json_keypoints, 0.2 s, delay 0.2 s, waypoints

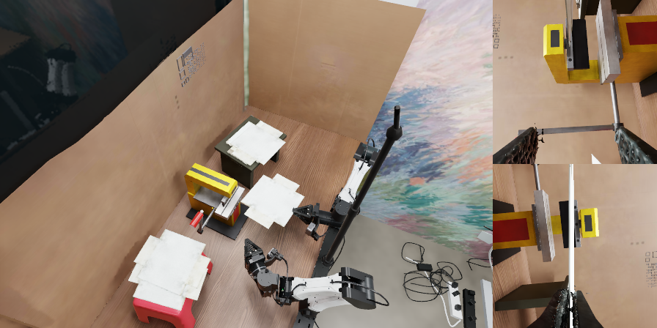R 189 -37 237, 97 22 4, -2 -9 100, 2. L 301 187 245, 75 -66 -4, -1 5 -100, 55. Camera 106 617 1367, 26 -55 -79, -90 -43 0
{"right": {"points": [72.2, -63.8, 232.1, 189.4, -36.2, 225.9, 188.9, -38.2, 247.8]}, "left": {"points": [211.7, 266.7, 250.0, 301.0, 189.0, 207.8, 302.0, 185.6, 282.5]}}

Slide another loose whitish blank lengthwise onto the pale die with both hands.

{"right": {"points": [75.6, -41.7, 201.7, 190.8, -7.8, 192.9, 190.5, -7.6, 212.9]}, "left": {"points": [181.4, 262.8, 226.1, 263.7, 176.8, 186.1, 265.5, 176.0, 260.2]}}
